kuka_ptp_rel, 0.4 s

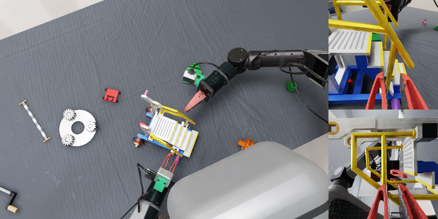R joints 11 137 -87 78 -54 -22, 348 -83 174, -30 96 0, -1 -1 -100, 14. L joints 25 132 -31 127 49 -63, 231 34 134, 58 -77 -26, -80 -61 2, 13. Camera 217 68 923, 21 -10 -97, -44 -90 0

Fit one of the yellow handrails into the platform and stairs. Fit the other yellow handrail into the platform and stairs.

R: PTP_REL {A1 -0.26, A2 0.95, A3 -4.47, A4 -1.24, A5 -4.81, A6 0.53}
R: GRIP(7.9)
L: PTP_REL {A1 2.12, A2 -0.99, A3 -1.26, A4 5.10, A5 -1.79, A6 -4.18}
L: GRIP(5.3)
